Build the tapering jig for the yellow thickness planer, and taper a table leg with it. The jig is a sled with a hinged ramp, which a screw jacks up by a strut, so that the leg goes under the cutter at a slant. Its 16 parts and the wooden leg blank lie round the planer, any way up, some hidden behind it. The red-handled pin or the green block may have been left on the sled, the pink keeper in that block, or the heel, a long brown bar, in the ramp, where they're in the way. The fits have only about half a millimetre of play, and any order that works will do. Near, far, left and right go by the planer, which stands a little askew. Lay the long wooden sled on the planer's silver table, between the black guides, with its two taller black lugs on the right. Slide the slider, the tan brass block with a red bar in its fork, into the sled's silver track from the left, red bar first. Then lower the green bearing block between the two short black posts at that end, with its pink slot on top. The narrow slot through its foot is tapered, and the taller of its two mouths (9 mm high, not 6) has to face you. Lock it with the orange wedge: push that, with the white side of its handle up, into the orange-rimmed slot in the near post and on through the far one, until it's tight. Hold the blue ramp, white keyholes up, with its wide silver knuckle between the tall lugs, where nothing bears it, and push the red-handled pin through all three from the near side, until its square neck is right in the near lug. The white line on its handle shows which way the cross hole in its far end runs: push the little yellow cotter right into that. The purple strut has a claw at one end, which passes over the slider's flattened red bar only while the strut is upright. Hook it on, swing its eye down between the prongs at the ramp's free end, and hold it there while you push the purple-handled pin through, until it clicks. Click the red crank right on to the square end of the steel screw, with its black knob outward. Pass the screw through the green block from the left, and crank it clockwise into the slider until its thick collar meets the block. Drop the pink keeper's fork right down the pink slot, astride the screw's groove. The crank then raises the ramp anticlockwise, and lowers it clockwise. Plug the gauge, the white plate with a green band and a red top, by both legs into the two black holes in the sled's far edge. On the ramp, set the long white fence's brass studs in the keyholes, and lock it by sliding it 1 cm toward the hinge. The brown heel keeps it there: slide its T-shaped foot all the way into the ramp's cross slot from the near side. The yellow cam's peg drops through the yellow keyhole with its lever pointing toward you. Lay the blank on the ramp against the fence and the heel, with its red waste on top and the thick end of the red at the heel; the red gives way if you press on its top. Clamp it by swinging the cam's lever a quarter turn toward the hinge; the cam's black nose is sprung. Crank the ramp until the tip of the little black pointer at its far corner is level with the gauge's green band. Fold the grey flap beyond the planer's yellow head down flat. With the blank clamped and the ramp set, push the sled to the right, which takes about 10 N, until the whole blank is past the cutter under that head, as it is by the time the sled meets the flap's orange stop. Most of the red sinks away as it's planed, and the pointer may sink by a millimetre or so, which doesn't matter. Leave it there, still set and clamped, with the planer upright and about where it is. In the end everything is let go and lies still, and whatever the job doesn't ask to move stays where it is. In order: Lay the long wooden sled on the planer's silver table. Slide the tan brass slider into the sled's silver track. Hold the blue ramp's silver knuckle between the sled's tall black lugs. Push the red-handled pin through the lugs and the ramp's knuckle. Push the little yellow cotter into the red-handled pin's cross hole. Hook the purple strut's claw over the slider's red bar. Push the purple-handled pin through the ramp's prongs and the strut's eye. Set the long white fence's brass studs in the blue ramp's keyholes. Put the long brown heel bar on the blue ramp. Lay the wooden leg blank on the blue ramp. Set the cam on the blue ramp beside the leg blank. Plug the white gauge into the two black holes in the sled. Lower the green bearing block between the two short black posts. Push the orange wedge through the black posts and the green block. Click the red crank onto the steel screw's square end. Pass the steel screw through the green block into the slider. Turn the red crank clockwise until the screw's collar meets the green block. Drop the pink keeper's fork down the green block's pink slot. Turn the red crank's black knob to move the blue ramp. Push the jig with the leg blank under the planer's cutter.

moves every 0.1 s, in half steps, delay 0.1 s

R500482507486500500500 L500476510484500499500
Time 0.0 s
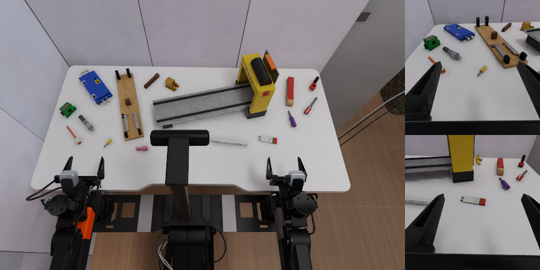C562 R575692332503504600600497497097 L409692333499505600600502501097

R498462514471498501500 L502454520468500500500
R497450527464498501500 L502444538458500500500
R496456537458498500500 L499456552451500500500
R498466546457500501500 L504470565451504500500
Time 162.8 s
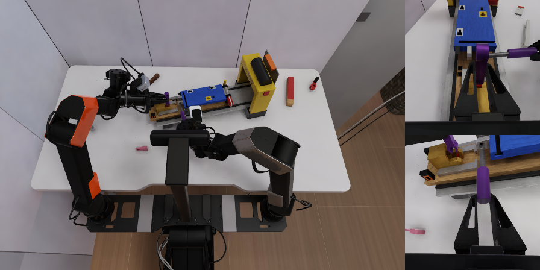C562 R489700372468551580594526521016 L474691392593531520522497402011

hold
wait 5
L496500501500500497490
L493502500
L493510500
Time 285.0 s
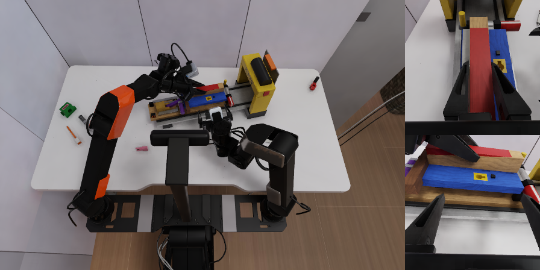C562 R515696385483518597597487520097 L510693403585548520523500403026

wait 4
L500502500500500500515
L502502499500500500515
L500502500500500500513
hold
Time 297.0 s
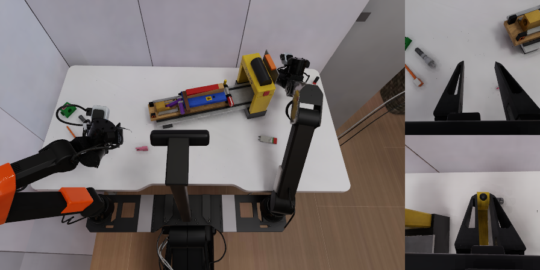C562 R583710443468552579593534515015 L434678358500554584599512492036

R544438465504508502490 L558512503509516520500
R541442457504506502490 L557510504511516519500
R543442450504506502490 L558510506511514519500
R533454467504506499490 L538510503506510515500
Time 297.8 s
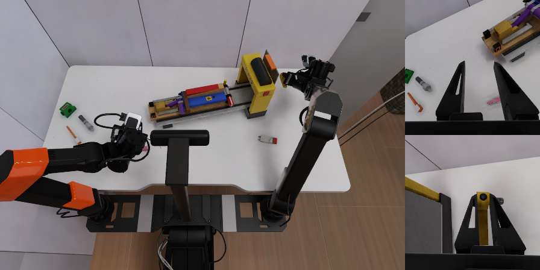C562 R597697426473551581593537507015 L452678360504540591591536480036

R520468455504504499490 L538510503508508514500
R519474440504504499490 L545506505513510518500
R525474427503508498490 L554510504514512520500
R520472452505506497490 L537514501506508513500
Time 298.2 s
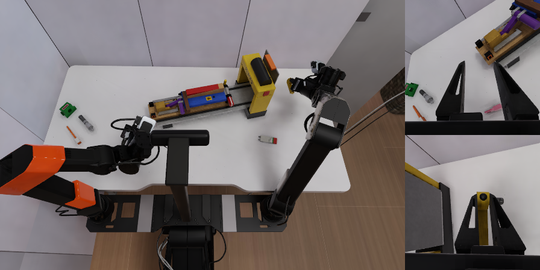C562 R601694415476551582593537504015 L459678361506533594586547478036

R507474451507504495490 L538514503506508513500
R503484437505504494490 L545508505511512519500
R504488422504506495490 L554510504512512521500
R503482449505504497490 L536512502506508513500
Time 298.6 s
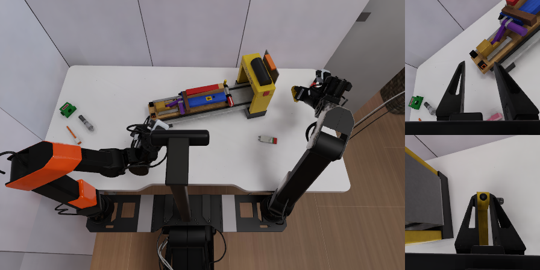C562 R602694404479551583593536501015 L467678362509527596579557476036

R495482450505502494490 L538514503506508513500
R487488439503502491490 L544510504511510516500
R482492425501504492490 L554510504514512520500
R490486451504504492490 L537516501508508514500
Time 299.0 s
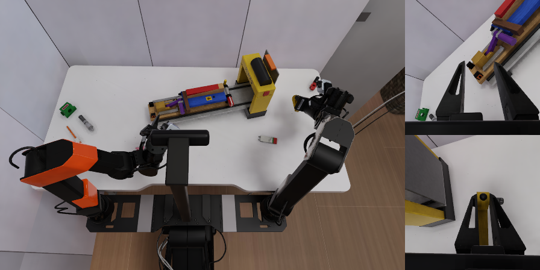C562 R599694393482552583594533500015 L475678362513521597571566476036

R482484454503502491490 L538516503506508513500
R474488445502502489490 L547512504510510518500
R463492433499502488490 L554512504513512518500
R474488452501500492490 L540516501508510514500
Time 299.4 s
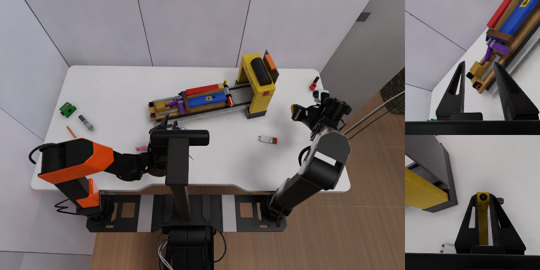C562 R595694382487555583596527497015 L482678363517515597563574478036

R469482456502498489490 L541514503509510513500
R466482448500500486490 L548510503511512516500
R455482436499500484490 L556512503513512518500
R469478458504498488490 L539514504508508514500
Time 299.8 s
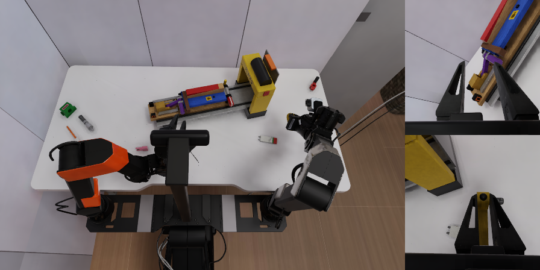C562 R589694372492558581598520496015 L490679363522510597553582480036

R469472458504496488490 L539512504508508511500
R468472447500498486490 L547508504511510516500
R459464438501498484490 L555510506514512517500
R474464462506498488490 L539514504509508513500
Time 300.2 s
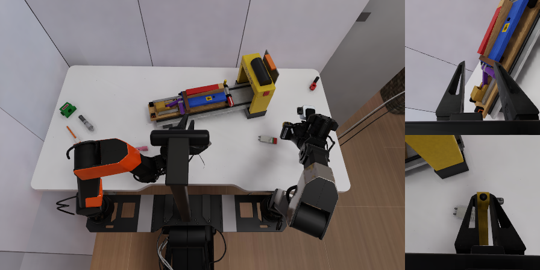C562 R583692362496562579599512496015 L498679364528505596544588483036

R479462459506498488490 L538514505508508514500
R479464446502498486490 L545508505511510516500
R473458436504496485490 L552506508514512517500
R483462458508498490490 L536512506508508511500
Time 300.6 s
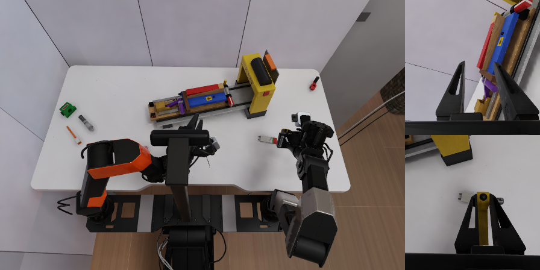C562 R578687353500563578600504497015 L506679364534500594534593487036

R471468479507498507490 L545514508511510516500
R457476491504500519490 L563508510519514523500
R465482495504496512490 L547510508513510515500
R462488512504496519490 L520516508502502506500
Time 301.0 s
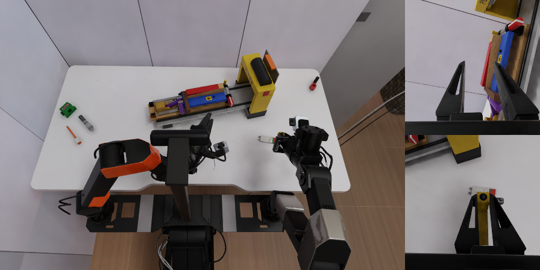C562 R572683350494561579599511498015 L516679365542496591523597494036

R456494528501500533490 L505510507
R442496536501496536490 L501504504
R443502537498498536490 L501502504
R442502536498496536490 L501504504
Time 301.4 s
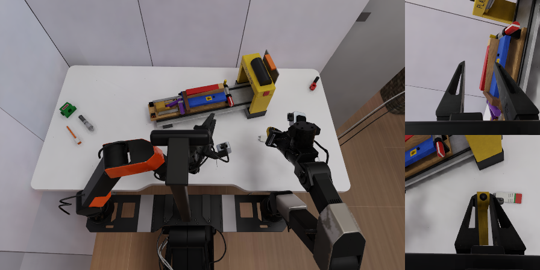C562 R562681355481556580593536497015 L516680365542497591522597493036

R445502536499498537490 L500504503
R445504536499498537490 L500504503
R445504536498498536490
R445504536496498537490
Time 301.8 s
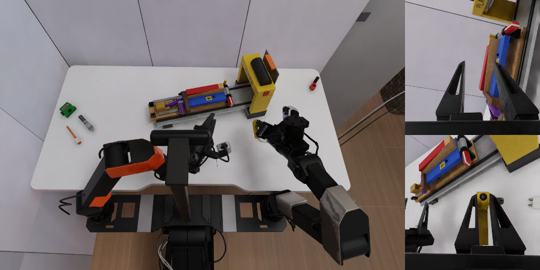C562 R552681362466549581579561496015 L516681366542497591522597493036

R445504536498498536490
R445504536498500536490
R444506534498500536490
R443506537498498536490
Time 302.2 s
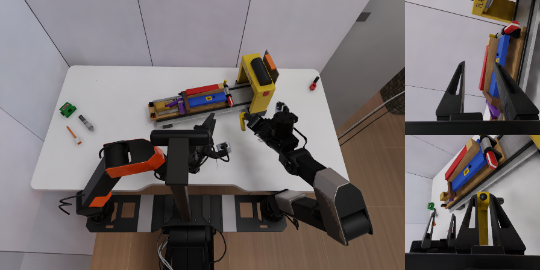C562 R541680369454538581559580496015 L516681366541497591522597493036

R446508538498498536490
R449510535498500533490
R455512529497500527490
R463512524497500519490
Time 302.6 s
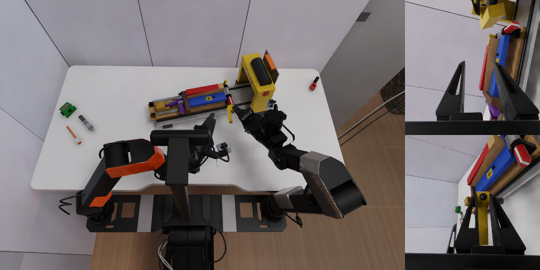C562 R531680375446525581538593496015 L516681366541497591522597493036

R480510517498500511490
R485508513500498510490
R484504511498500511490
R482502513500500510490
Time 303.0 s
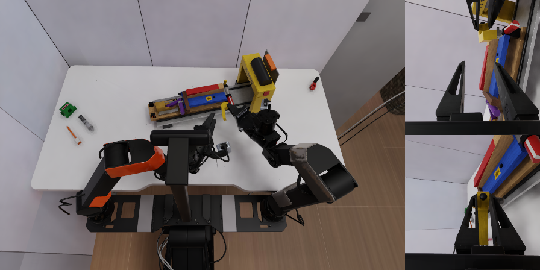C562 R527681378445521581529596495015 L516681366541497591522597493036

R484502511500500510490
R486502512500500510490
R486502512500500507490
R485502510500500507490
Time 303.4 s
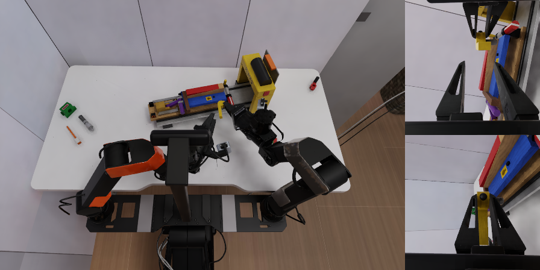C562 R524680379443517580523597495015 L516681366541497591522597493036

R490502507500500507490
R496502505
hold
hold
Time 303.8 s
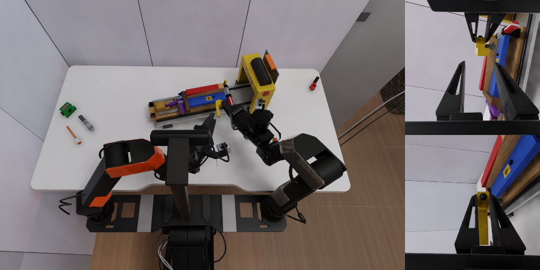C562 R523681380443516580520598495015 L516681366541497591522597493036

R500496503
R500496503
hold
L507502507
L516506516498502501500
L514506512
L509504513
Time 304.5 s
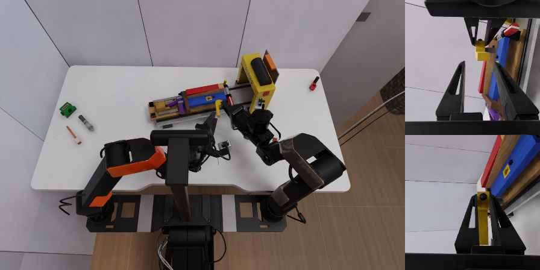C562 R523681380443516580520598495015 L518681368542498591521597493036

L512502514
L511502516
L507502510
L506502508
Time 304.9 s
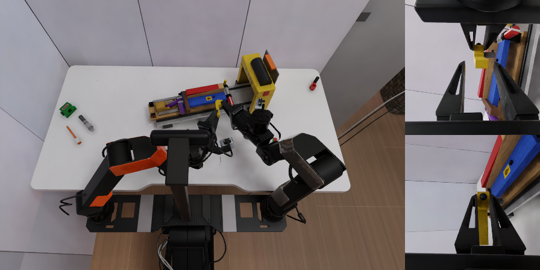C562 R523681380443516580520598495015 L519681370542498591521597493036

L507500510
L508500514
L508500514
L506500508500502500465
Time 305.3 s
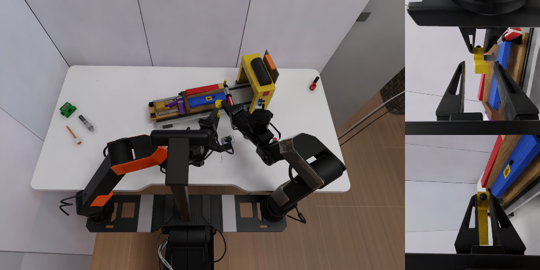C562 R523681380443516580520598495015 L521681372542498591521597493036

L502502503500502500465
L501500502500500500479
L500500500500500500486
L500500500500500500486
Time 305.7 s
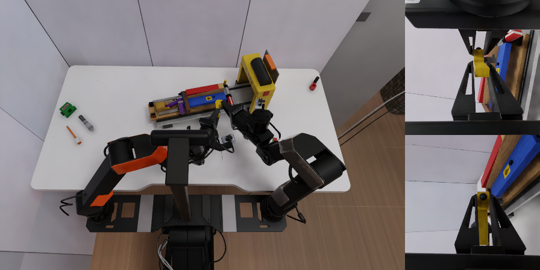C562 R523681380443516581519598495015 L521681373542498591521597492015

L500500500500500500486
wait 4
R500500500500500500518
R500500500500500500518
R500500500500500500513
hold
hold
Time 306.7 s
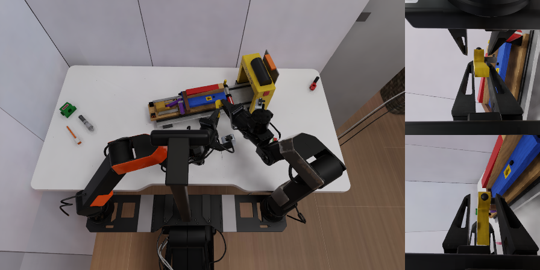C562 R523681381443515581519598495031 L521681373542498591521597492015

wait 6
R508498490
R513498481
R514496478
R511496485
R509496489
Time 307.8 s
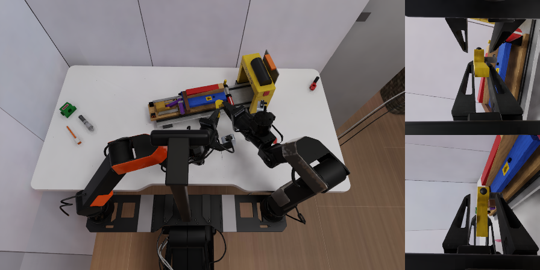C562 R525680378443515580519598495031 L521681373542498591521597492015

R511498488
R510498486
R511496485
R511496485
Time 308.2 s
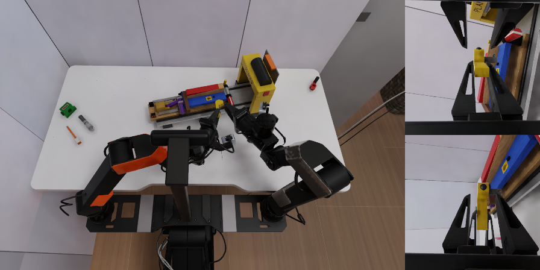C562 R526680376443515580519598495031 L521681373542498591521597492015

R508498490
R504500495
hold
hold
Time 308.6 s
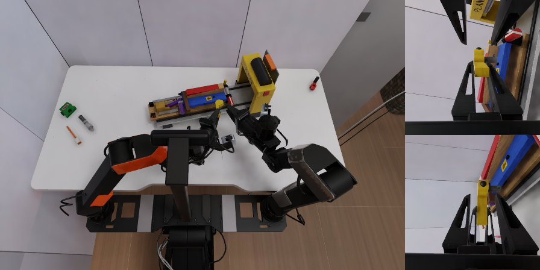C562 R527680374443515580519598495031 L521681373542498591521597492015

hold
R502500503505494487500
R502498506512486475500
R504494512515486473540
R506494513515486473540
R505498511512486475540 L487506526501492509490
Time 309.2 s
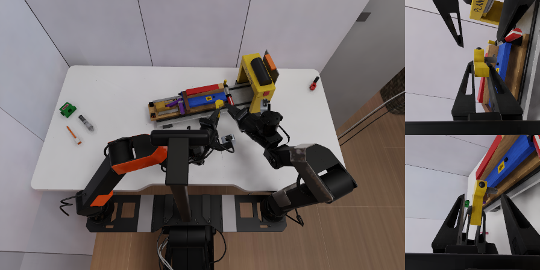C562 R527680375437520575539592507064 L521681373542498591521597492015

R505496511511488478533 L474512554505484518490
R503496508509492482520 L471512564504482519490
R503498508510490479507 L471516564504482519490
R503498508510488476500 L474516557504486519490
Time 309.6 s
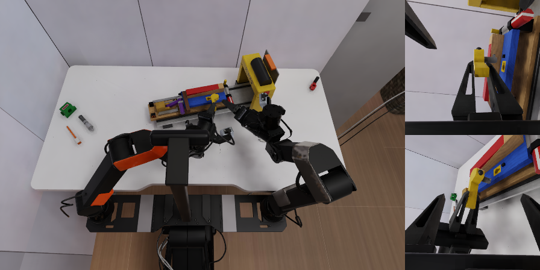C562 R528681377435526571552583518096 L516683383534500594510599497015

R504496509507492483500 L478514545502488513490
R504498509511490480500 L487524526501492509490
R504502509512486475500 L496530512
R503502508506492484500 L501528504
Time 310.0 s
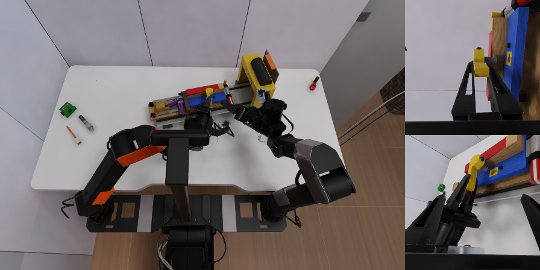C562 R529680378433531568563572530096 L514686389529500596504600499015

R502500510507492483500 L500518503
R502502510511486473500 L498508501
R504502512511484470500
R504502512511484470500
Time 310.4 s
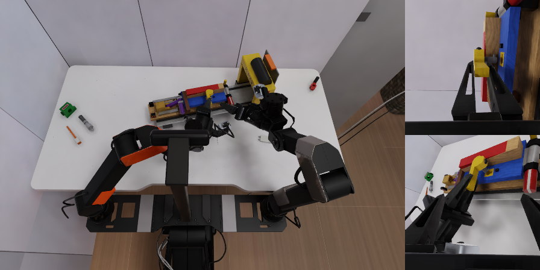C562 R529680379433537564571557541096 L513688389528500596504600498015

R505502514511484470500
R505502514514484471500
R505502514514486471500
R504504512511486470500
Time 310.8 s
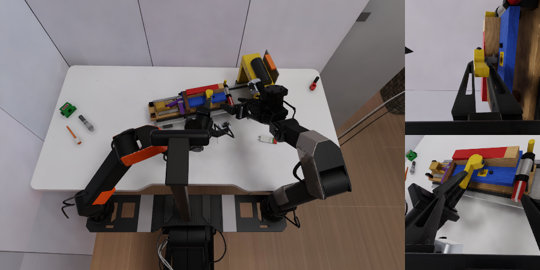C562 R530681381435545560576535555096 L513688389528501596503600498015

R502504513511484470500
R502504513511484470500
R504506512511486470500
R504504512513484469500
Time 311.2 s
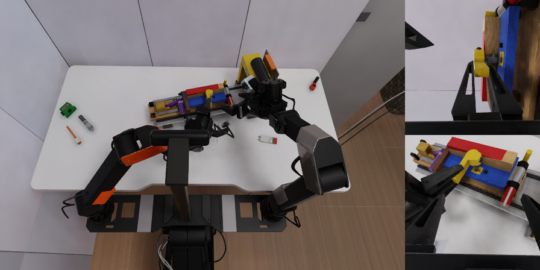C562 R531681383439554558574513566096 L513688389528501596503600498015

R501502509506490481500
R496502505
R497504502
hold
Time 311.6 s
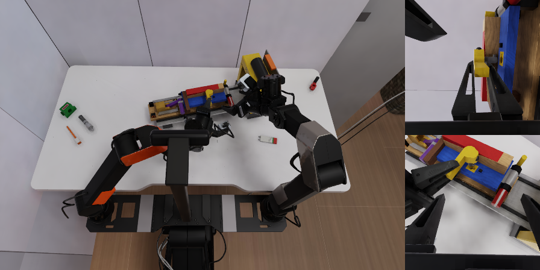C562 R531681384441557557572504570096 L513688389528501596503600498015

hold
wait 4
L502496499500500503490
L504494499498498504490
L504502499
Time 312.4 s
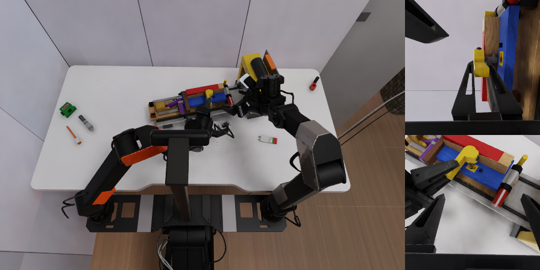C562 R531681384441557557572505570096 L513689389528502596501600498015

L503504498
L500506497
L500508497
L502510499
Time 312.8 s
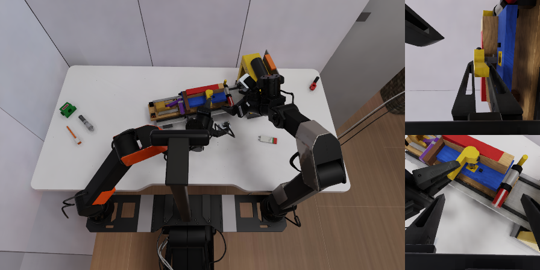C562 R531681384441557557572505570096 L513689389527502596501600498015

L502510499
L502510499
L502512499
L502512499
